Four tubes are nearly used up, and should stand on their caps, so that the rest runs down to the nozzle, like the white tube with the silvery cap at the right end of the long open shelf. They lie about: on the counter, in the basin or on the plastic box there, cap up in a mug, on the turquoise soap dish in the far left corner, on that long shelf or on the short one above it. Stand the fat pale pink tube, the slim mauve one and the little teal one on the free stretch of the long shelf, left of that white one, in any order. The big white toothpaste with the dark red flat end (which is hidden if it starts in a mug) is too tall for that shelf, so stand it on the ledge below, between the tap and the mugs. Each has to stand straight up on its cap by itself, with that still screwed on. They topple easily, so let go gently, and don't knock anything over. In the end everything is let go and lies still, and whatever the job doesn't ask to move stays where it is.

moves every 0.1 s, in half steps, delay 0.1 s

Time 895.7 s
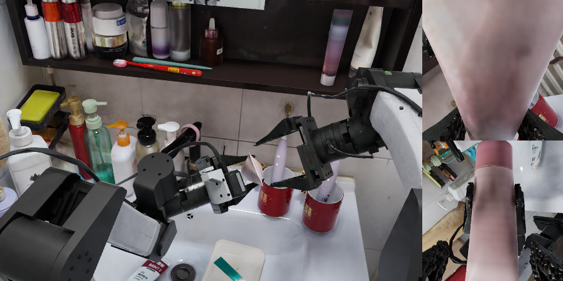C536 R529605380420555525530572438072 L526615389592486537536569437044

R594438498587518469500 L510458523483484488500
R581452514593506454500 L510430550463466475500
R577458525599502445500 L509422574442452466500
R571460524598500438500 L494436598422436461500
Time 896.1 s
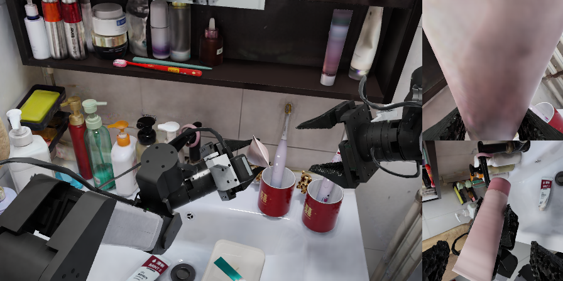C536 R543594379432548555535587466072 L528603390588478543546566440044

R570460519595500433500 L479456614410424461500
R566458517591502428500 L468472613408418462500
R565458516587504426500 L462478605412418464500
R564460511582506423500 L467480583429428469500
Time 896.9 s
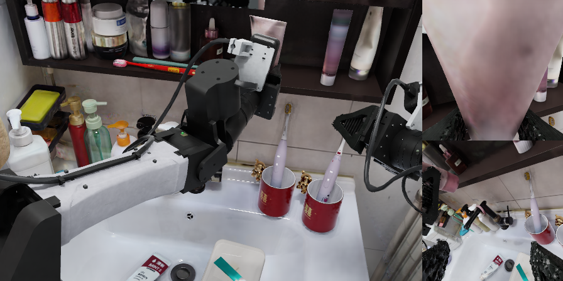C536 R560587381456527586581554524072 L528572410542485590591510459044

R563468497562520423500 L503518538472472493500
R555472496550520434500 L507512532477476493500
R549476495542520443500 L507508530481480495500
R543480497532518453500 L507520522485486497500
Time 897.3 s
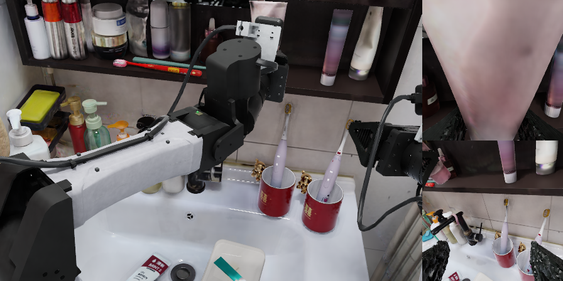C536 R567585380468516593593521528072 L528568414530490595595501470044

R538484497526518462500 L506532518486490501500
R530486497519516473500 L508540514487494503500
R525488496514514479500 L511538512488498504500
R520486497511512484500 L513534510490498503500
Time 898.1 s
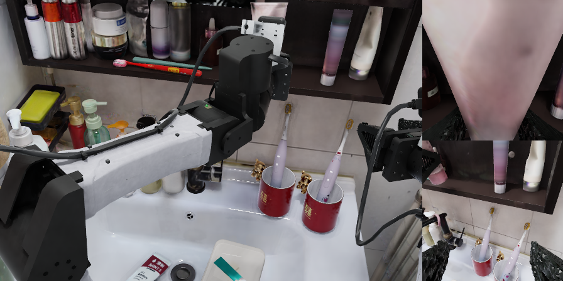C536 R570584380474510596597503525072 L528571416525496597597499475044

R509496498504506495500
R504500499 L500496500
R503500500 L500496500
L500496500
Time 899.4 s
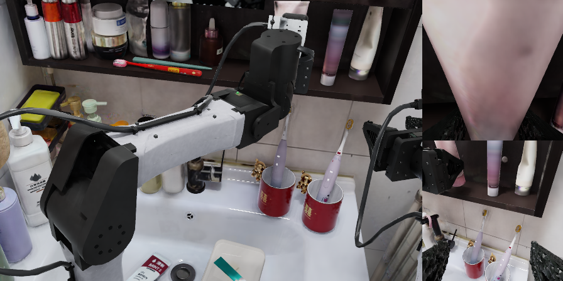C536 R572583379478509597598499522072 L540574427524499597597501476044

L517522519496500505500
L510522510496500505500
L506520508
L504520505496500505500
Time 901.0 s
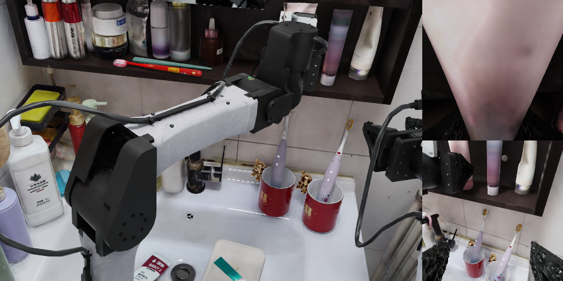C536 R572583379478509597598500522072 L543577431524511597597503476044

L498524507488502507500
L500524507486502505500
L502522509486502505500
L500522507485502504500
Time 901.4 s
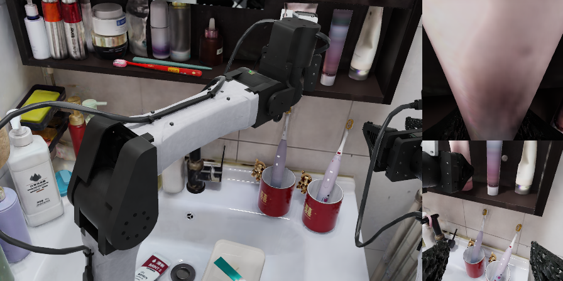C536 R572583379478509597598500522072 L543578431523515596597503476044

L500524507485502504500
L499524508484502505500
L499524508485502507500
L497526510485502507500
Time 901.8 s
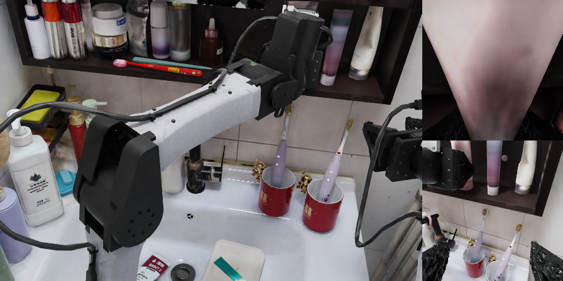C536 R572583379478509597598500522072 L543578431523519596597503476044

L496528508484502505500
L496526508485502504500
L494526509485502504500
L493524510488502504500
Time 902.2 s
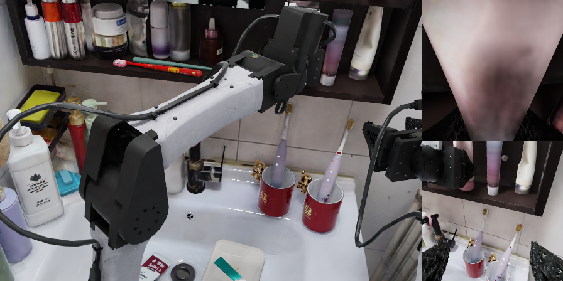C536 R572583379478509597598500522072 L544578431524524594597502475044

L493522510491500504500
L494522509492500503500
L494520509494500502500
L496518508
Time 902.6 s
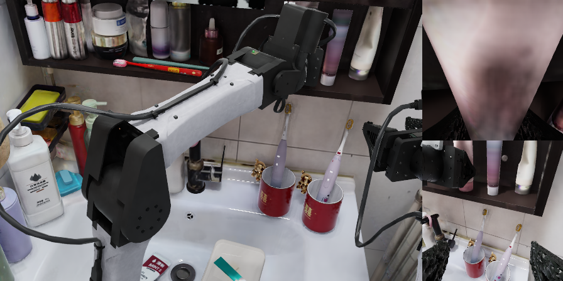C536 R572583379478509597598500522072 L544579432524526594597502475044

L498514507497500502514
L499512506
L501506504498500501509
L504500502502502499500
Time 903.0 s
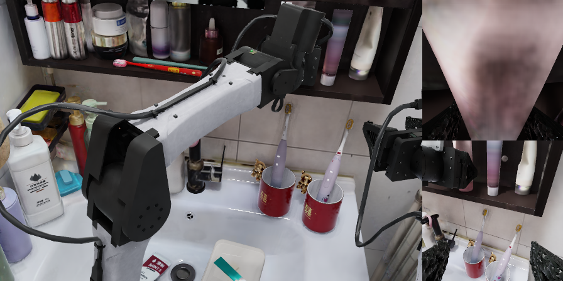C536 R572583379478509597598500522072 L543579433523527593597501475057

L505496494502504499511
L507494487503504498511
L504490472503506498508
L499488456503506498500
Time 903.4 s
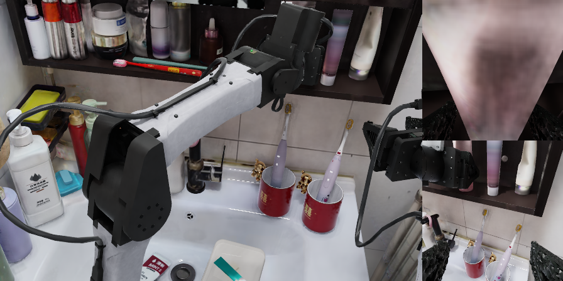C536 R572583379478509597598500522072 L543579433524527593597501475067

L489482433503508498500
L485466414506512495500
L484456409508512494500
L484458417510512493500
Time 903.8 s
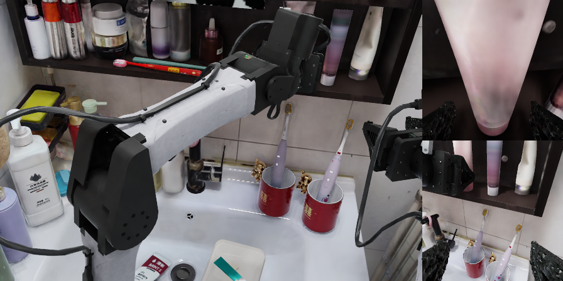C536 R572583379478509597598500522072 L542581428525529592596502473069

L492476443506508495500
L499492466503506498500
L504500482
L505502484
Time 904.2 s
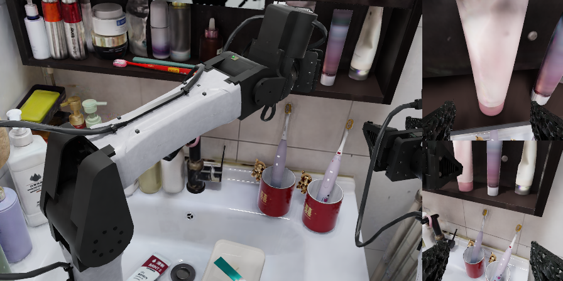C536 R572583379478509597598500522072 L540575419529525592595500470069

L505502484
L505502484
L503496485
L500486487
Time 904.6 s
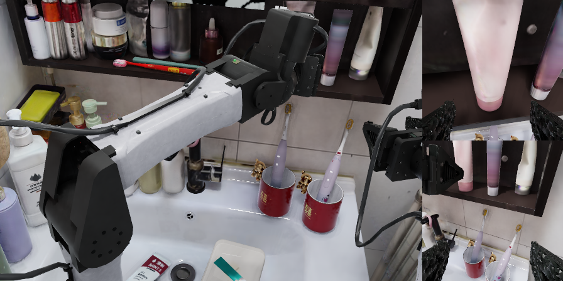C536 R572583379478509597598500522072 L540577419530526592595501469069

L497482492
L498488497
hold
L504508502
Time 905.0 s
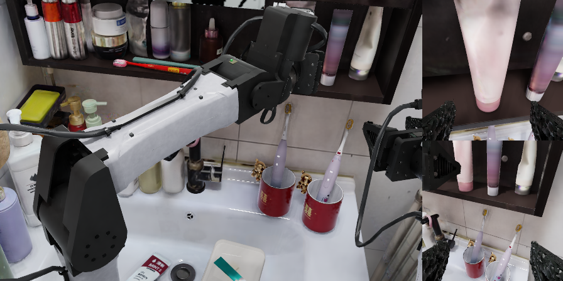C536 R572583379478509597598500522072 L540574417531524592595499468069

L502510503
L501508502
L501506502
L501504502
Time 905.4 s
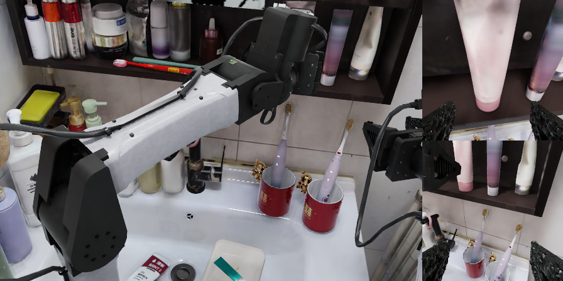C536 R572583379478509597598500522072 L540575417531524592595499468069

L501504502
L501504502
L501504502
L501504502
L496528491489500496500
L489552478480500490500
L475594461463500478500
L463614445449498466500
L457632437438492454495
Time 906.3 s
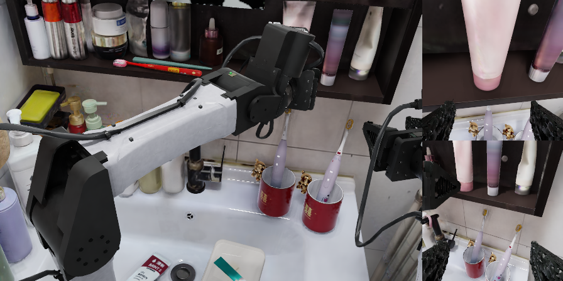C536 R572583379478509597598500522072 L539586414533532589594493468069

L458642439430486448495
L458656444423480448493
L458660449420474448500
L460658448422472454494
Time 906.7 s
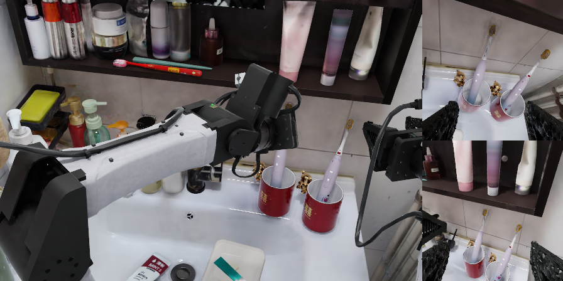C536 R572583379478509597598500522072 L534605405538549578591467477063

L460652448423468458500
L460648450425466464494
L458646452429464469495
L458652454429462476493
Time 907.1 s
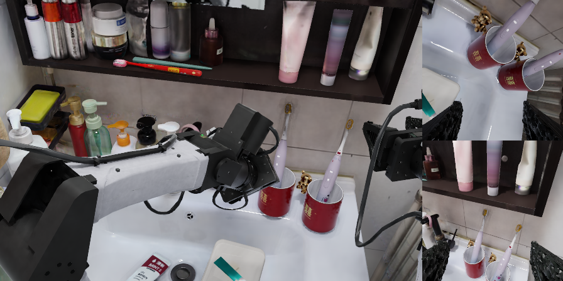C536 R572583379478509597598500522072 L527634397539571559584446510055

L462656456430462481500
L465660464433464491500
L465664467434466500500
L475646477444474505500
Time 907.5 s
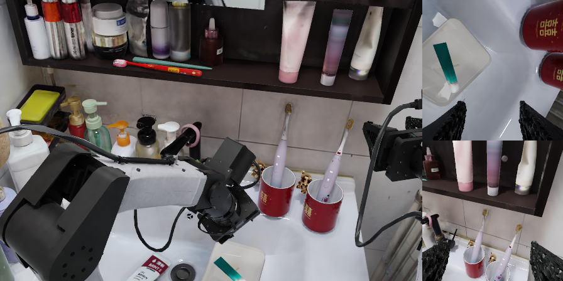C536 R572583379478509597598500522072 L521659390534586538576451542050

L482628483453480511500
L491594492466486511500
L497568500474490509500
L503530510488492504500
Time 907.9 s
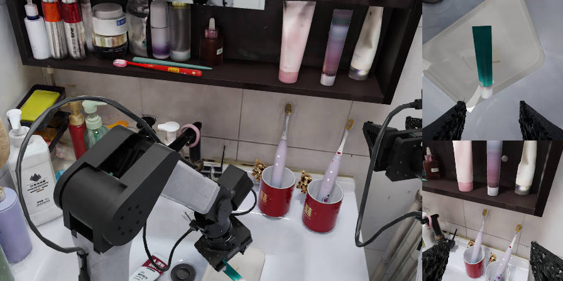C536 R572583379478509597598500522072 L518680386526595518575469558050

L504508515494494499500
L500500510496494501500
L498500507496494501500
L495500506494494502500
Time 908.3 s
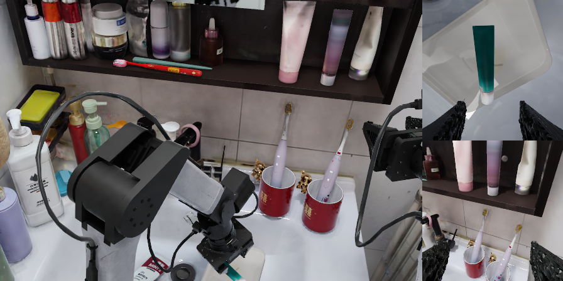C536 R572583379478509597598500522072 L519682387526595517575469559050

L494502505494494502500
L493504500494494502500
L489506496492496503500
L491506492494498505500
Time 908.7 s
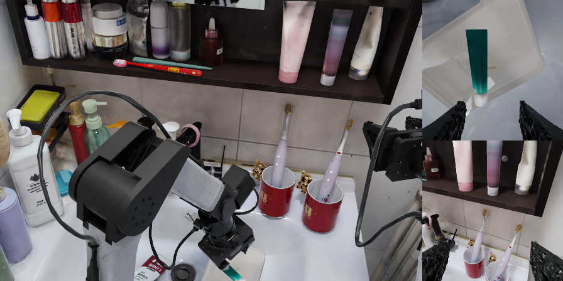C536 R572583379478509597598500522072 L520681389526595518574468560050

L492504493495500504500
L495502494
L496502495
hold
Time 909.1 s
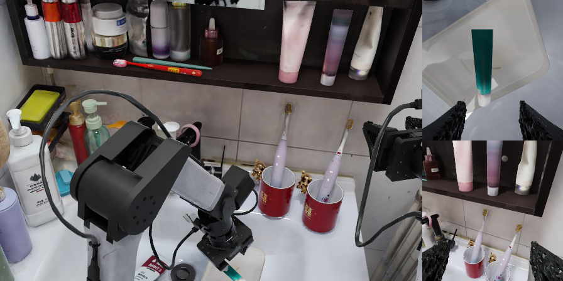C536 R572583379478509597598500522072 L519682388525595516573470561050

hold
hold
hold
L503524500495500504500
L506548501488500507500
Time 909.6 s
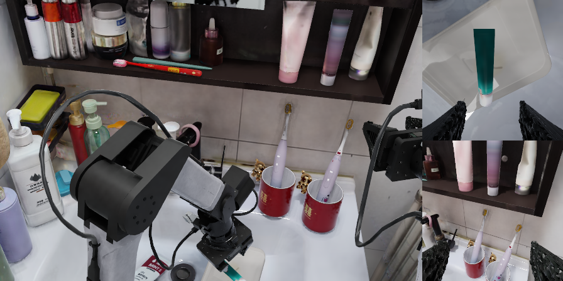C536 R572583379478509597598500522072 L519682388525596515573471561050

L510566503484502509500
L512566503486502511500
L514552502489502508500
L514542502492502506500
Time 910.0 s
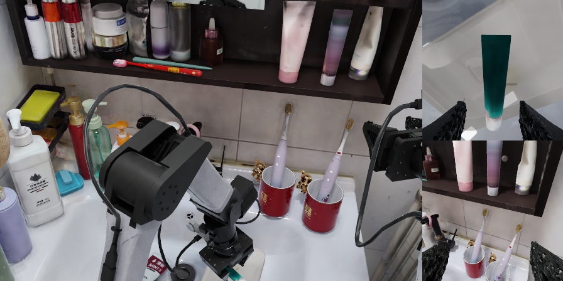C536 R572583379478509597598500522072 L519693389519598507575481563050

L509524498495502504500
L506512495
L505504494500502500495
L505502494500502500495
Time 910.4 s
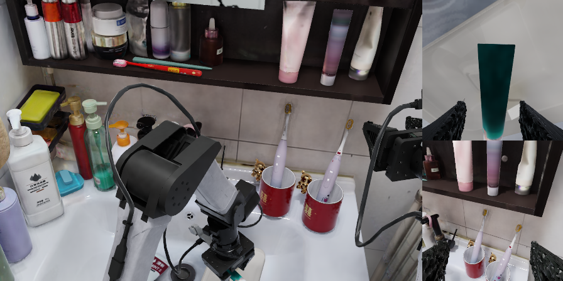C536 R572583379478509597598500522072 L520697389517598504575484564049

L505502494500502500490
L505502494500502500490
L505502496500502500490
L502502496500500500490
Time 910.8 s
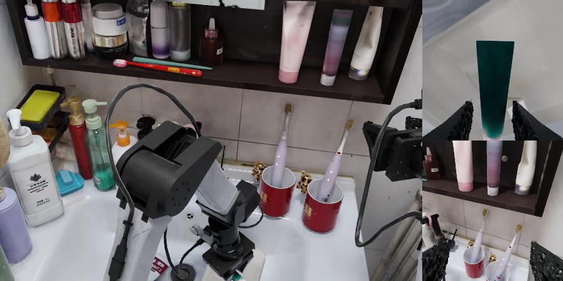C536 R572583379478509597598500522072 L520697389517598504576484563036

L502502499500500500490
L500502500500500500490
L500502500500500500490
L500502500500500500490
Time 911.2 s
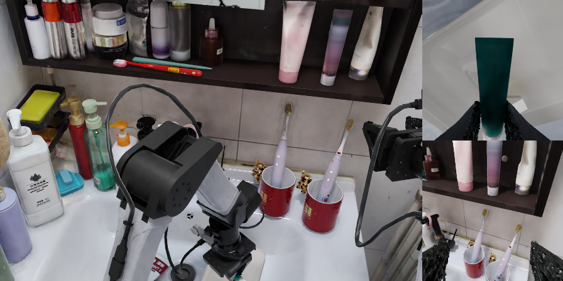C536 R572583379478509597598500522072 L520697389517598504576484563022

L500502500500500500490
L500500500500500500491
L500500500500500500492
L500500500500500500495
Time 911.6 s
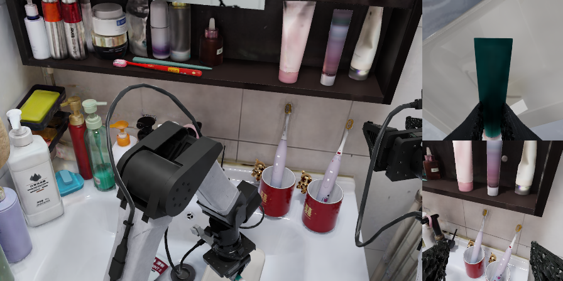C536 R572583379478509597598500522072 L520697389517598504576484563017

L500500500500500500505
L500472500
L498442501
L497390510514506499500
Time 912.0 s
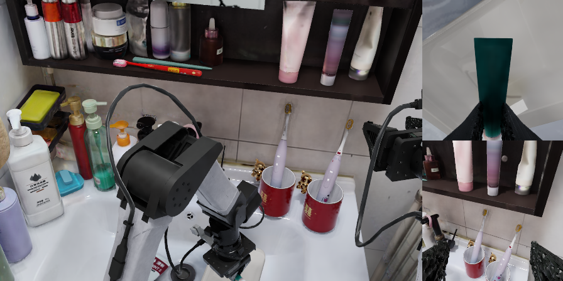C536 R572583379478509597598500522072 L520697389517598504576484563017

L497338522530514497500
L498302544554524494500
L490296556569534498500
L482300562580540507500
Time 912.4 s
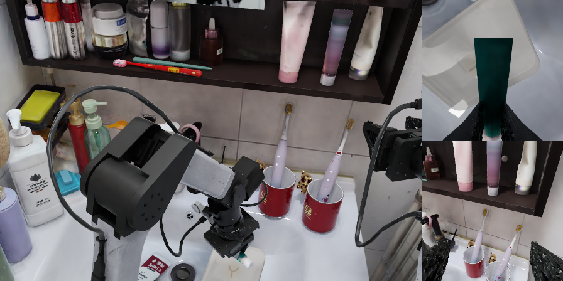C536 R572583379478509597598500522072 L521679391521597513577475559017

L479302564590542512500
L479300561595540516500
L480292560599536515500
L483284561605532516500
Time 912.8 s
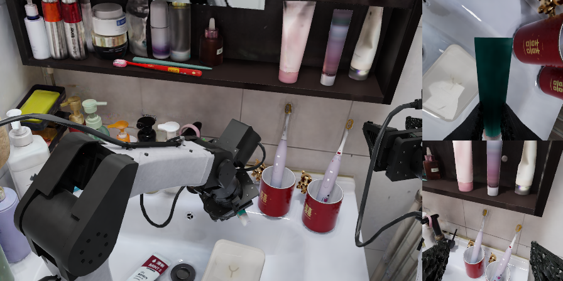C536 R572583379478509597598500522072 L520647399528583548586456526017

L485278559609528518500
L482270556611522521500
L480262553614516524500
L478256550612508525500
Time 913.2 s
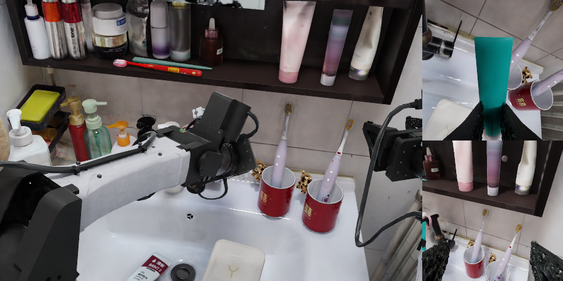C536 R572583379478509597598500522072 L519621406533557575590458492017

L472248546615502525500
L471260545604496521500
L469274541596490517500
L466304538580486512500
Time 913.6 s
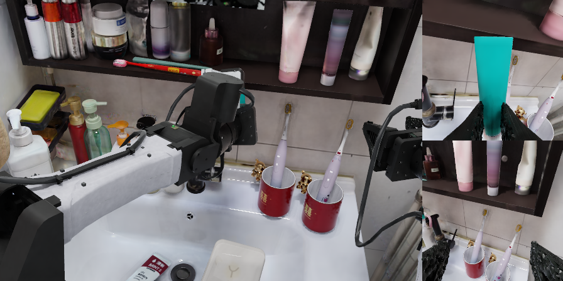C536 R572583379478509597598500522072 L519598413534527590593479471017

L465336539568482511500
L468372540554482509500
L470392533546484508500
L470404520540486502500
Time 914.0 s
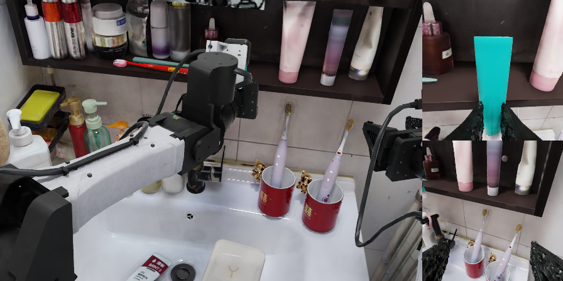C536 R572583379478509597598499522072 L518585419530508595595493470017

L470408507533488497500
L473414501528490494500
L472420499525490493500
L472426499524492492500
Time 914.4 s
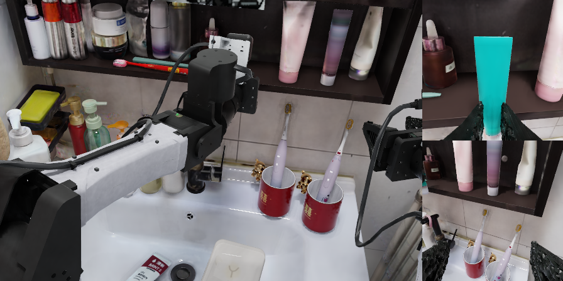C536 R572583379478509597598499522072 L518582421529504596596498471017

L473428498522492493500
L476434498521492491500
L484448495517494492500
L490466493511498494500
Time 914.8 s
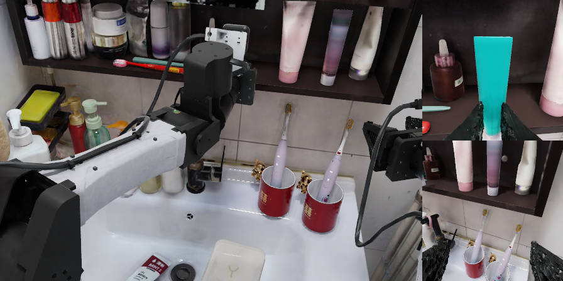C536 R572583379478509597598499522072 L516577422527499596596498473017

L492482493
L495490494
L498494494
L500498497
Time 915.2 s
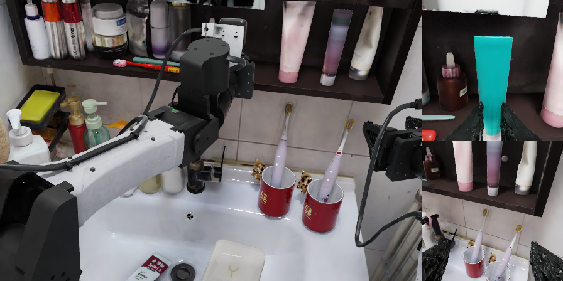C536 R572583379478509597598499522072 L514573421525493597597498475017

L502504499
L503506500
L503506500
L503506500
L503506500
L503506500
L503506500
L501506502
L500504500
L514510522497500502500
L530514545495498504500
L543526566492498506500
L550546575489500508500
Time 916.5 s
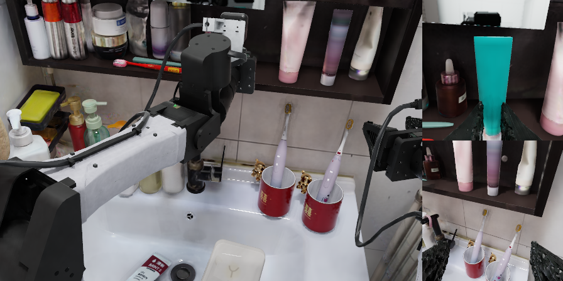C536 R572583379478509597598499522072 L515571422525492597597497475017

L543552563489500508500
L533544550490500507500
L521532531495500506500
L514530522495500506500
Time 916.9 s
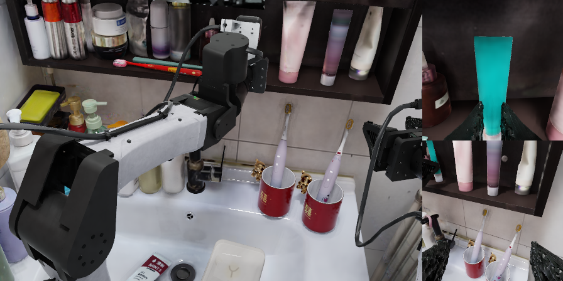C536 R572583379478509597598499522072 L521577432525498597597499475017

L509532516495500506500
L509536516492500506500
L509536516492500506500
L509536516493500508500
L509536516495500506500
L508536514494500505500
L510536513494500505500
L510532513495500506514
L508526511496500505500
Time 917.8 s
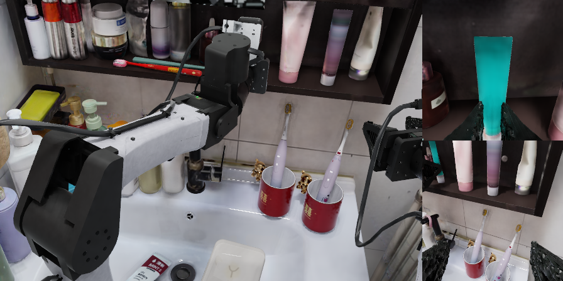C536 R572583379478509597598499522072 L522579434525499597597500475019

L505514506498500504508
L501504502
L504500495500500500511
L507500490500502500511
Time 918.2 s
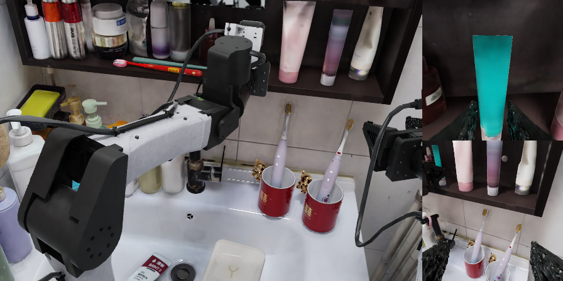C536 R572583379478509597598499522072 L523580434525500597597500475029

L502500473500504500508
L497500457
L487500434502506499500
L486496415503508498500
